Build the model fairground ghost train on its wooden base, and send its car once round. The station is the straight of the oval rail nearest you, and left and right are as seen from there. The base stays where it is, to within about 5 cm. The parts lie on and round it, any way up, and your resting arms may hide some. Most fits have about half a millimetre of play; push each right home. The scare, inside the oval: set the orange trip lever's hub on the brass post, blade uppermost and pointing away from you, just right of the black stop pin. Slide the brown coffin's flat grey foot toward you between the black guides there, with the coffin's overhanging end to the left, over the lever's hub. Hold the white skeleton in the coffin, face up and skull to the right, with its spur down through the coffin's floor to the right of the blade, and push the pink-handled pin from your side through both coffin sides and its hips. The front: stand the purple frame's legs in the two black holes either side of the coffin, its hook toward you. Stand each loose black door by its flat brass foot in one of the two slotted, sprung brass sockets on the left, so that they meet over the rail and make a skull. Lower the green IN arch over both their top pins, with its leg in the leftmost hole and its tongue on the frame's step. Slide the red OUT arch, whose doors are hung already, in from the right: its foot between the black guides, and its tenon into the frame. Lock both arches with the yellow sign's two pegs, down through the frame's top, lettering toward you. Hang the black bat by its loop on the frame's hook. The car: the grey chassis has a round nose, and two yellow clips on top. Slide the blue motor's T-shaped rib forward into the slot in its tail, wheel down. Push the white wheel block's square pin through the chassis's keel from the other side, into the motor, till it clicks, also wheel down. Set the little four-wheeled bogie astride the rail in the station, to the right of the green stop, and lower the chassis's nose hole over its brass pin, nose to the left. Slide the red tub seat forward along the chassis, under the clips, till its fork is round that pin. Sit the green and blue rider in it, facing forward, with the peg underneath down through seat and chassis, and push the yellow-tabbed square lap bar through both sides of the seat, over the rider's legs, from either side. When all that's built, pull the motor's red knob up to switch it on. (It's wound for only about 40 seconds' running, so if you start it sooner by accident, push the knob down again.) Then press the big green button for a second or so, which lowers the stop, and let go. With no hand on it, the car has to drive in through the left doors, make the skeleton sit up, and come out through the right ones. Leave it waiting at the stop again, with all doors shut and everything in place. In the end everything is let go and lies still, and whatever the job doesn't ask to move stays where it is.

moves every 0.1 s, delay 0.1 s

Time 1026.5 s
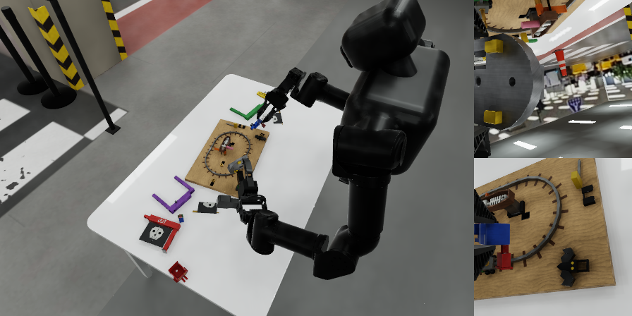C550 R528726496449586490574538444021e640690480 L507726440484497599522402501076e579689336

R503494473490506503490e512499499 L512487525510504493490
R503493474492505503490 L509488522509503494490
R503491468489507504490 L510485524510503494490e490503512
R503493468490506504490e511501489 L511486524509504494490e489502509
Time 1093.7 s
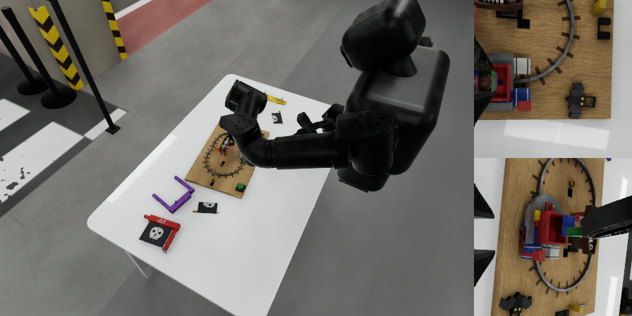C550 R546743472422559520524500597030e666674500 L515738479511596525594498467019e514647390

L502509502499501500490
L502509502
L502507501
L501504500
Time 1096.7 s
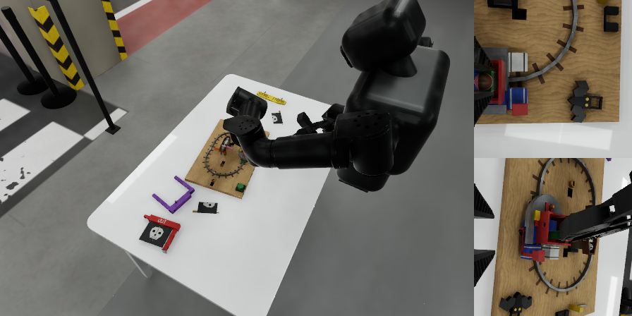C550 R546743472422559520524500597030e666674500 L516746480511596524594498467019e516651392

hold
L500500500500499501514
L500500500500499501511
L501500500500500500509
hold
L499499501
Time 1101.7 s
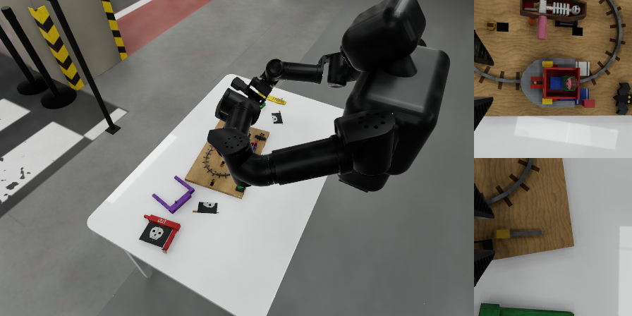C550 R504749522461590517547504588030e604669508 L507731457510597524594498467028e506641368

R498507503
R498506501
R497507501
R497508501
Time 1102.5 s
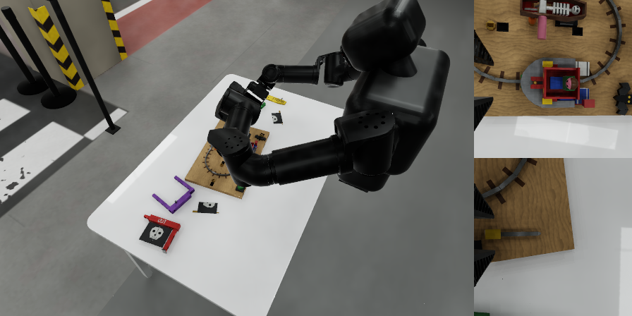C550 R501756524461590517546503589030e600668506 L507731457510597524594498467028e506641368

R498505501
R499503501
hold
R500500500500499500471
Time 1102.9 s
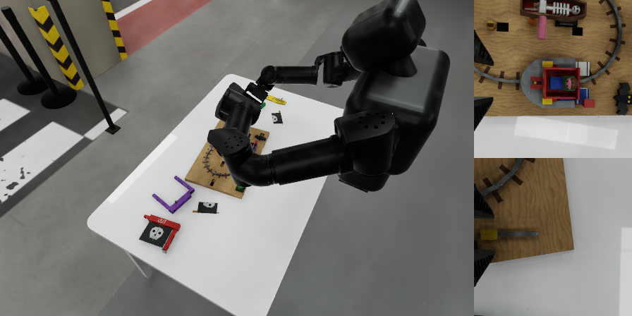C550 R501757524461591517546503589030e599667506 L507731457510597524594498467028e506641368

R500500500500499500471
R500500501500500500479
R501500501500500500492
R501500501500500500492
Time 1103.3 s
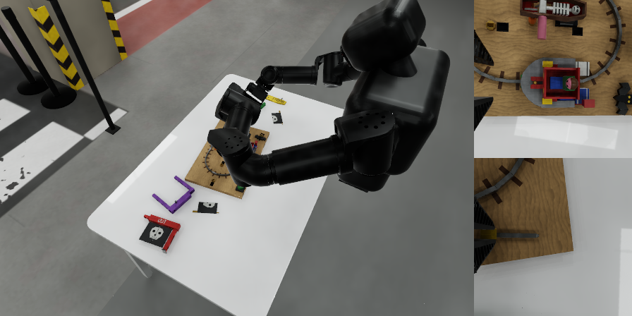C550 R501757524461590517546504589010e599667506 L507731457510597524594498467028e506641368

R500500501500500500492
R500500500
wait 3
R500493499 L500505495503498494500
R500487500 L501510491507496487500
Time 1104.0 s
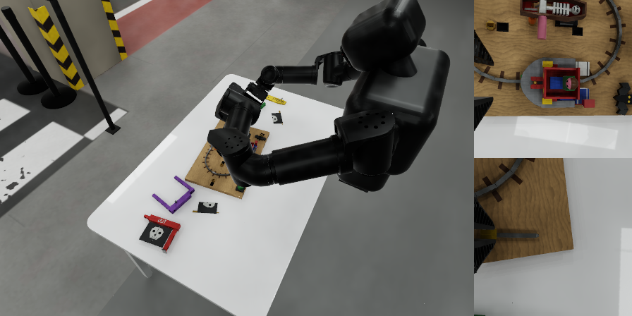C550 R501757524461591517546503589010e599667506 L508731458512596525594497467028e507642367

R502477498 L497513486508494485500
R505470495 L498512489509494485500
R508469486 L498510491508494486500
R512473480500499502492 L497509492506495488500
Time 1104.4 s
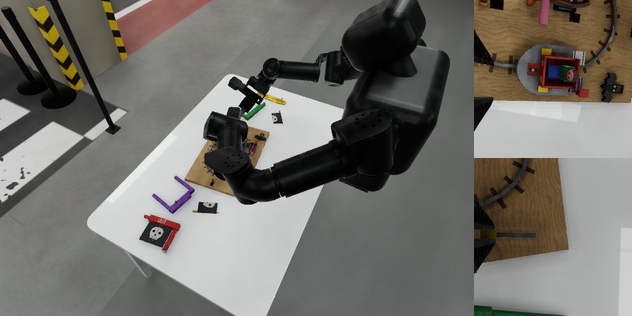C550 R503745522461590517546503589010e603668508 L509736453531587539594479472028e508646356

R514477478 L497506494506496490500
R516480477501498501492 L497506494506495490500
R516480475501497501492 L497507493506495489500
R517482473500497501492 L498507493505496490500
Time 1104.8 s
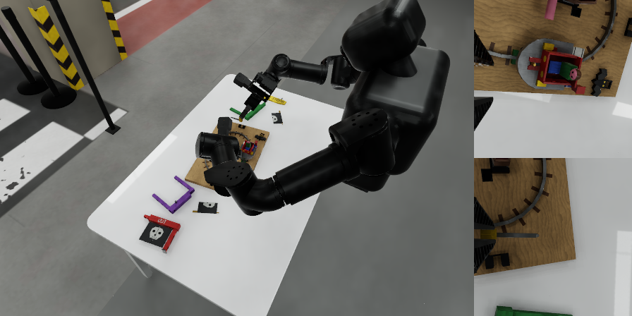C550 R509736512459590517544503590010e611672508 L509738451542577549591467474028e511650351

R518484474500498502492 L497507493505496490500
R519488472501498502492 L497507494506496489500
R519490471501498502492 L497508493506495490500
R519494469500498502492 L498508493506495490500
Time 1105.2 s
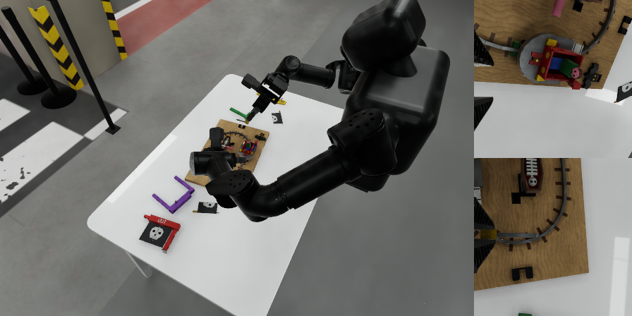C550 R516730501457589516541503591010e619676506 L509741449550565557586456475028e513655350

R521498469500498502492 L498507493506496489500
R521501468500497501492 L497509493505496490500
R521506469500497501492 L498509494505496490500
R520511470500498501492 L498509493506496489500
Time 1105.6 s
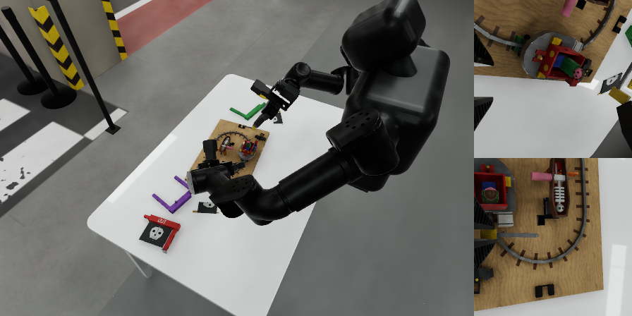C550 R524730489454587515538504593010e627680502 L509743446556551565579445475028e516660350

R521513469500498501492 L498510492506495490500
R520516469500498501492e522505492 L497508495502496495500
R519519470500498501492e521504492 L498504498
R518519474 L498498502
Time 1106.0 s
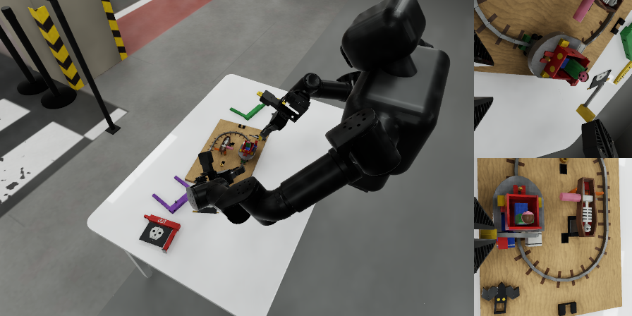C550 R531735480452586515536504593010e634683499 L509746444558543569575439475028e519664352

R512513481500498500492 L498498501
R509512486 L498499501
R507512488 L498499501
R508512488
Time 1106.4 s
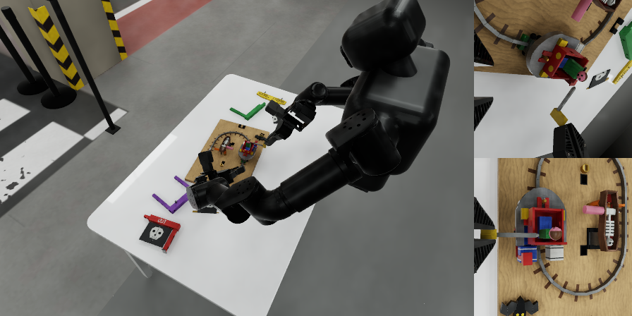C550 R535740473451586515534503594010e639684496 L509746444558543569575439475028e519664352

R506510489
R505508491499499501492
R505506492
R501505497
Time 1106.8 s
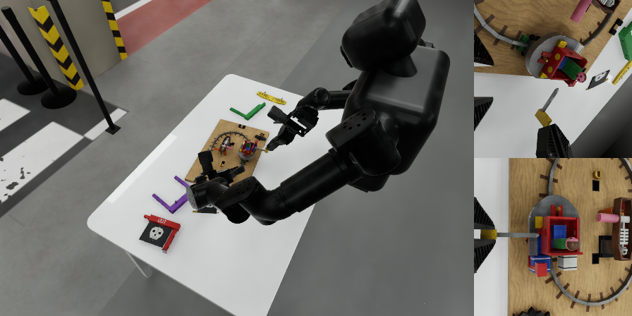C550 R537744470450586514533504594010e641685495 L509746445558543569576439475028e519664352

R496504499
R493504500
R493504500
R497503500
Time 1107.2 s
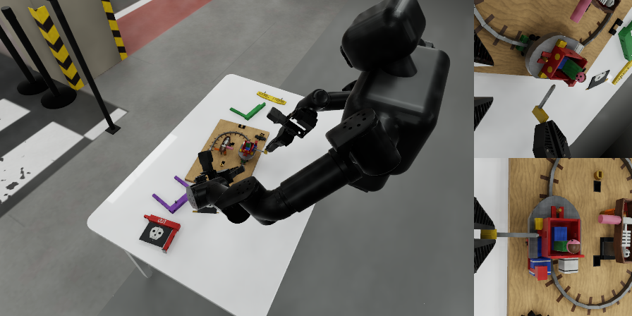C550 R536746470450586514533504594010e641685494 L509745445558543569576439475028e519664352

hold
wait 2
R499501500
R497502501
R496501501
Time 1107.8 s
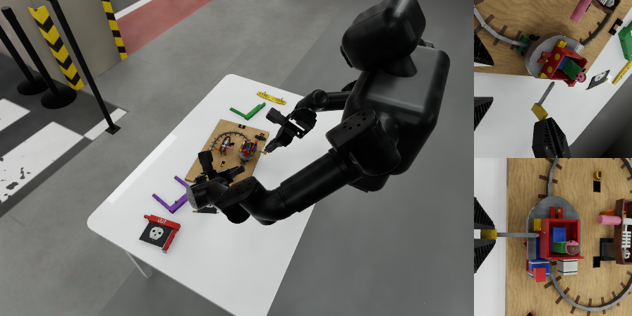C550 R535746470450586514533504594010e640685494 L509745445558543569576439475028e519664352

R495500501
R495500501
R496500501
R496500501
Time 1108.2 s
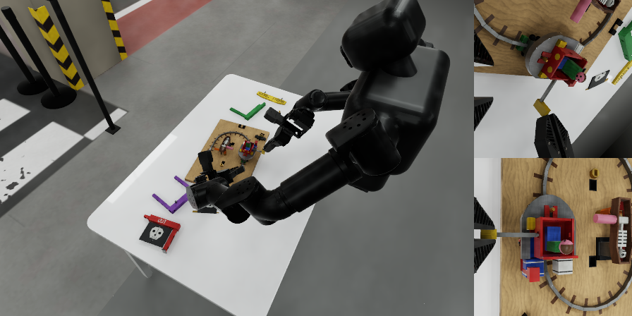C550 R533746471450586514533504594010e638685494 L509745445558543569576439475028e519664352

R496500501
R497500500
hold
hold
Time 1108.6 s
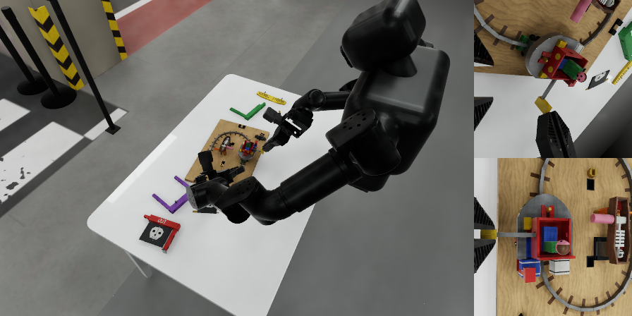C550 R532746471450586514533504594010e637685494 L509745445558543569576439475028e519664352

hold
R496500500500500499492
R494500502
R492499503
R493500503
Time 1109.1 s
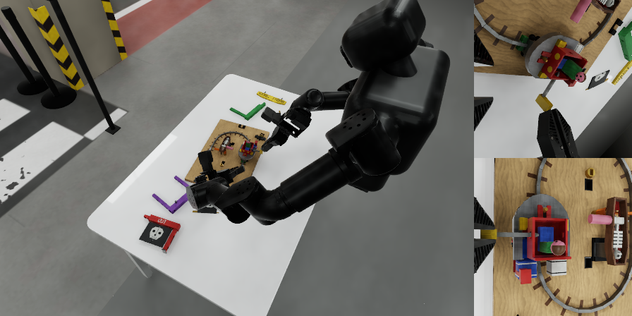C550 R531746471451586514533504594010e635685494 L509745445558543569576439475028e519664352

R492500503
R492500503500500499492
R495499502
R496499502
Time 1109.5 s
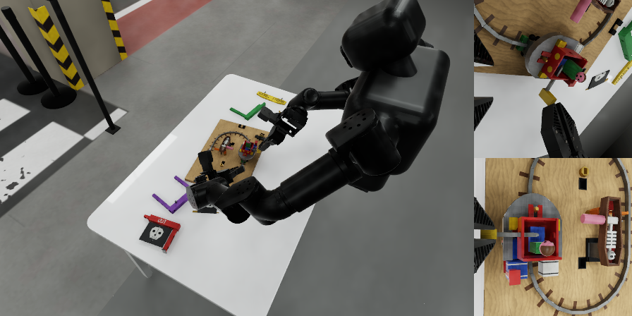C550 R528746472452586514533503594010e632685494 L509745445558543569576439475028e519664352

R495500502
R495500502
R495500502
R494500502499500499492
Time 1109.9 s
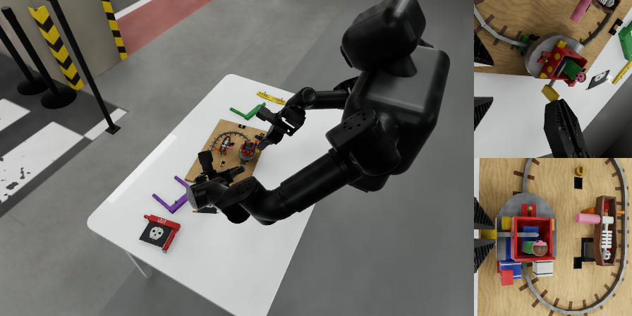C550 R526746473452587514533503594010e630685494 L509745445558543569576439475028e519664352

R495500502
R498499501
hold
hold
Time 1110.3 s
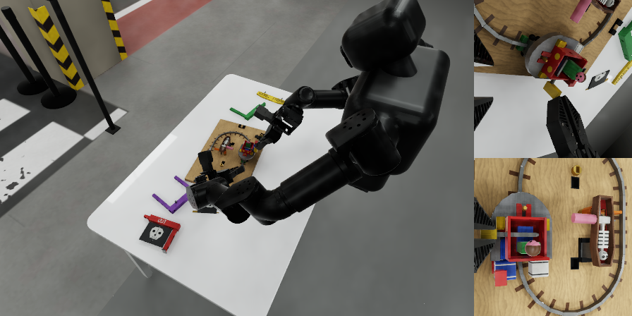C550 R525746473453587513533504594010e628685494 L509745445558543569576439475028e519664352

hold
R497500501
R494500502
R495500502
R495500502501500500492
R494500502
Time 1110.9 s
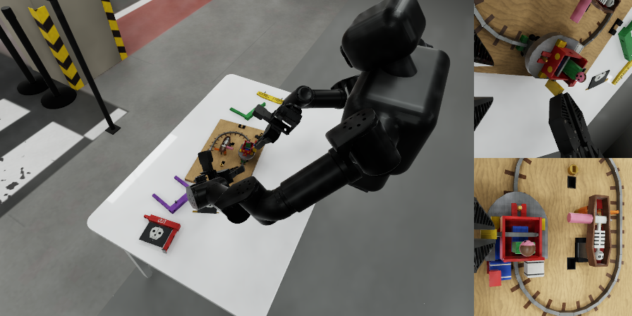C550 R523746474453587513533504594010e627685494 L509745445558543569576439475028e519664352

R495500502
R498500501
hold
hold
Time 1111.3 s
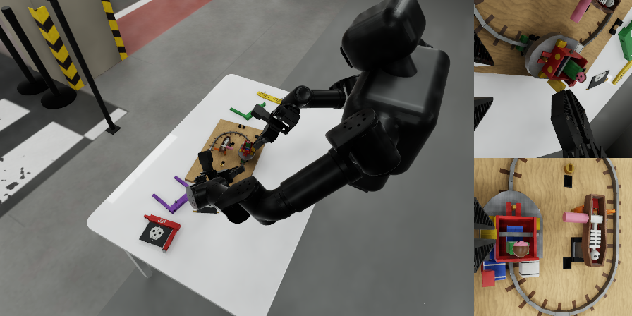C550 R522746475453587514533503594010e626685494 L509745445558543569576439475028e519664352

hold
R500500500501500500514
R500500500501500500511
R500500500500500500509
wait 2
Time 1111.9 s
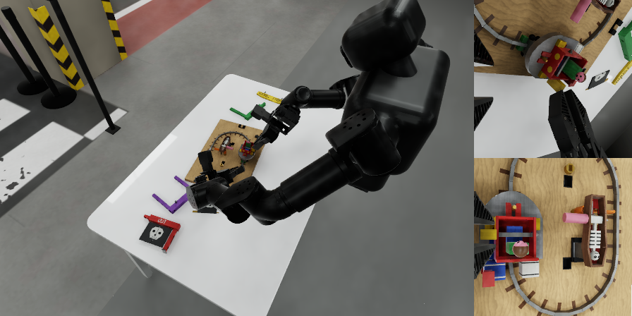C550 R522746474453587514533502594019e626685494 L509745445558543569576439475028e519664352

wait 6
R503495499 L492501497498497501493
R506489498 L485502495496494503493
R510482497 L476502493494491505494
R514477497 L473501493492489506500
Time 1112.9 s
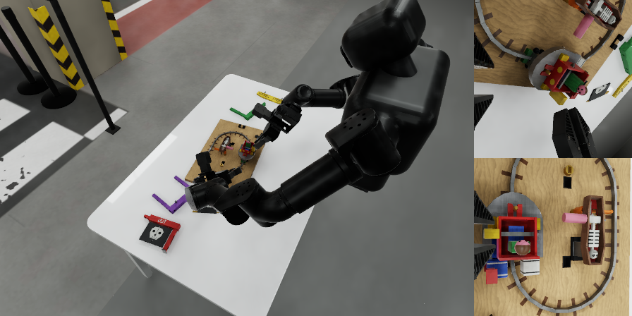C550 R524742474453587514533502594019e627685495 L503747443550550571580441485023e518662349

R515481504 L473500493491487507500
R516487512 L475500494491487507500
R511494511 L477500494491488507500
R504498503 L477500495491488507500
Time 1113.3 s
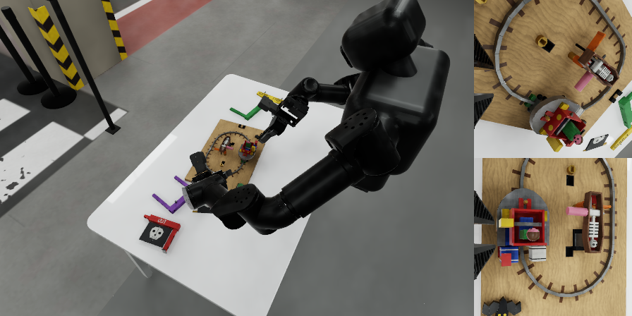C550 R529736477452587515534502594019e631684497 L491748439530564570586450510022e517658342

R501500498 L477500495491487507500
L478500494491487507500
L478500494492487507500
L478500495492487507500
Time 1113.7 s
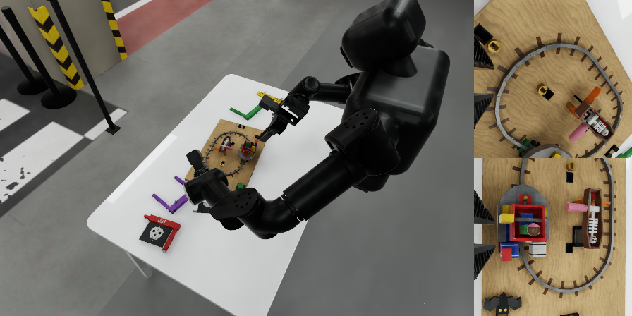C550 R529736477452587515533502594019e632684497 L481749436509576565586462533022e517655338

L479502494491487507500
L479502494491487507500
Re500497505 L478502494491488506500
Re500496506 L478502495491488506500
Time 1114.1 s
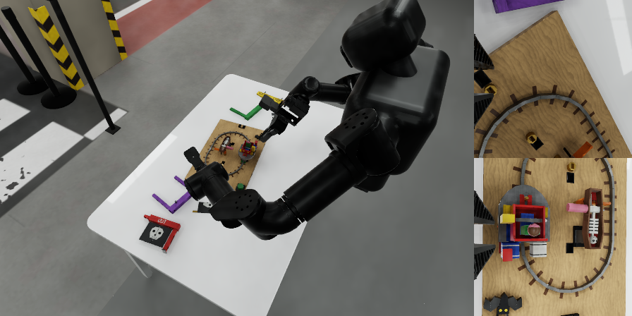C550 R530736477453587514533503594019e632684498 L472750433491583554582475552022e517655338

R499500502 L476501495491487507500e502510510
L475501494491487507500e503511511
L487502498495492503500
L489502498497494502500
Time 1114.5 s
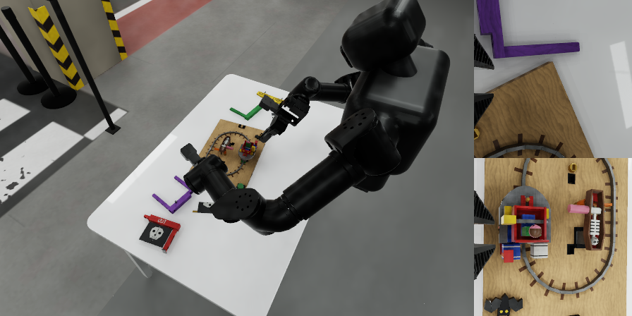C550 R530736477453587514533503594019e632683499 L462751430474588540573490568022e517657341

L485503495496493503500
L486502497496494503500
L489502499496495503500
L493501500498497502500
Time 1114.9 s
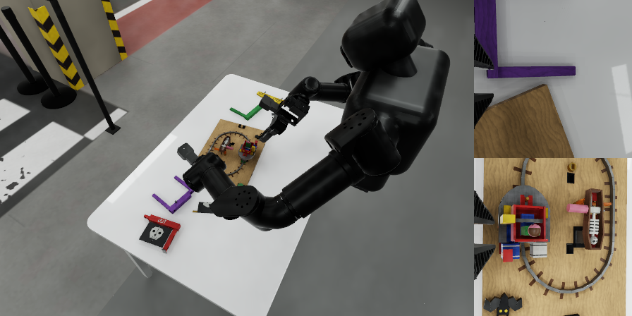C550 R530736477453587514533502594019e632683499 L456752428466589531566499575022e517659345

L497503502
Re500496506 L496505501500499500500
Re499496507 L495506502
L496507503499499500500
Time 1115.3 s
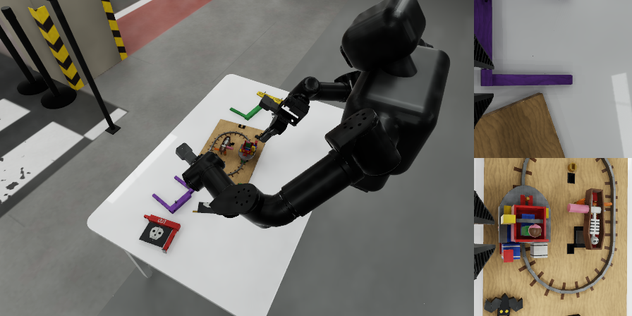C550 R530736477453587515533502594019e632682500 L454753428466589530565499576022e517659347

L496507502
L498505502
L499503500
L501502502
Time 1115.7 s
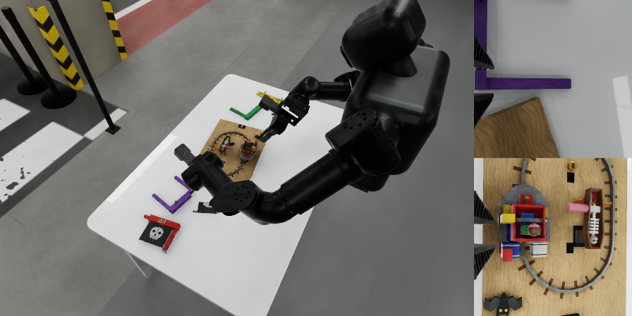C550 R530736477453587514533502594019e632682500 L453755428465589529564500577022e516660349

L501502502
L501501501
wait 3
L498506502
L496511504
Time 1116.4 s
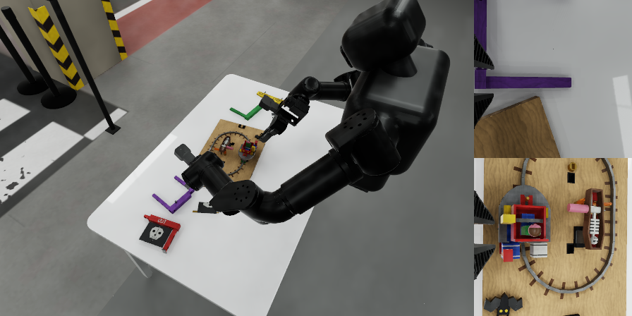C550 R530736477453587514533502594019e632682501 L453756429465589529565500576022e516660350

L496513504
L496512504
L497507502
L498506501
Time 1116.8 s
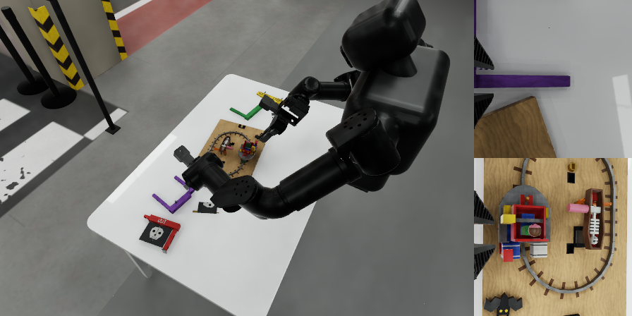C550 R530736477453587514533502594019e632682501 L451760431466589529565500576022e517661354

L497507501
L498508503
L497507502
L497505501
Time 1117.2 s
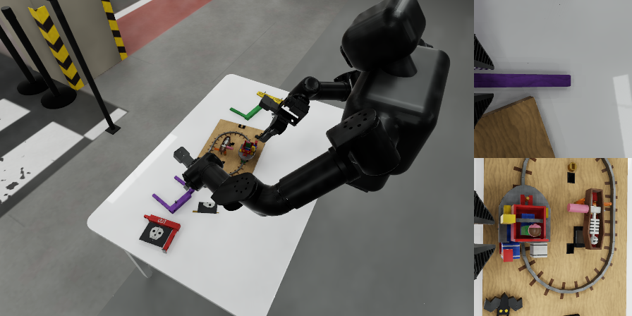C550 R530736477453587514533502594019e632682501 L450763431466589529565500576022e517662357

L498506501
L498506502
L498505502
L498503500
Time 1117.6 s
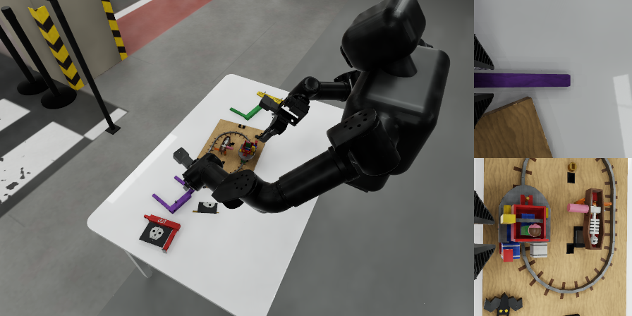C550 R530736477453587514533502594019e632682501 L450765432466589529565500576022e517663359

hold
L500500500500500500478
L500500500500500500478
L500500500500500500485
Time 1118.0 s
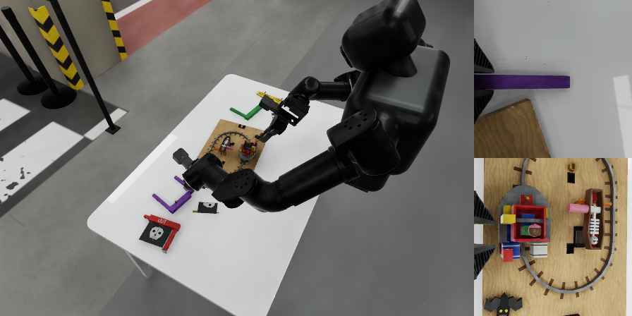C550 R530736477453587514533502594019e631681501 L449765432465589529565500576014e517663360

L500500500500500500487
L500500500500500500487
L500500500500500500487
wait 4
R497498504502492500500 L500494500
R494496509505485500500 L500487500
R492495515507483500500 L500478501500502502490
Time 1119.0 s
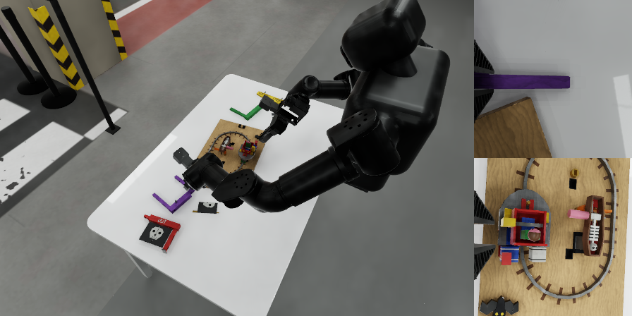C550 R529736477451587512526501597019e630680503 L450764432466589529565500576014e517662359

R493496512507482500500 L501472503500504504490
R494496511507482500500 L505476507500510507490
R494496511507482500500 L507482509501514510490
R494496511507482500500 L510488508500516510490
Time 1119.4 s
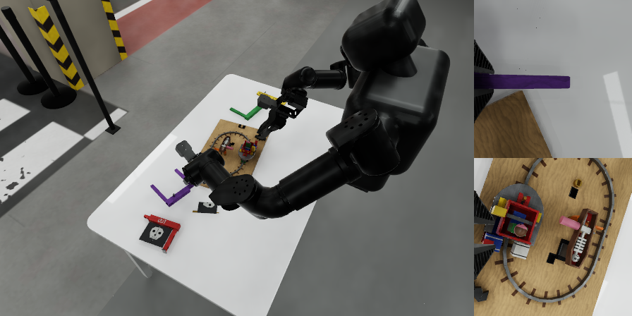C550 R526734482448585505497492600019e626673512 L450754434460585534573507567014e516659352

R495496510507482500500 L512490507499517510490
R495496509507481500500 L511489508499517510490
R495496509507481500500e491472522 L510489508499517509490
R495496509507482500500e492469522 L510490507499517509490
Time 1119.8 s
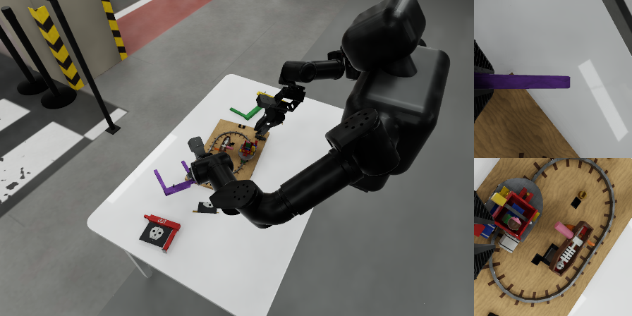C550 R524733485447585500474484595019e623666518 L454750437458581541585518550014e516658346

R494496509507482500500 L509490507499517509490
R494496509506482500500 L509491506498517508490
R494495510506482500500 L509490507498517508490
R495496511507482500500 L508491507497517509490e501497493
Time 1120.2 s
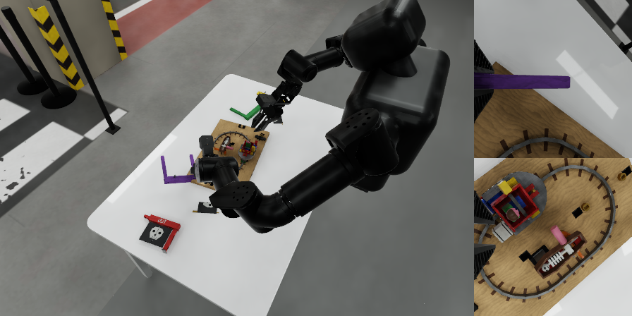C550 R521731488448585493450477583019e621654525 L458747440460577550591530527014e515655342

R494496511507481500500 L508492506497517508490e501498494
R497498507504489500500 L509492506497516507490
R499500505502498500500 L507492505496517508490
L509493507496517508490
